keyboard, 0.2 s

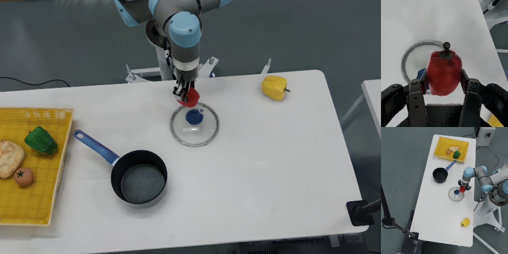R -27 899 566, 0 100 0, 44 0 90, 53. Camera 1020, -2 90 44, 100 2 0

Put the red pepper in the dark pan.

> a18 r11 s59 e1 x40
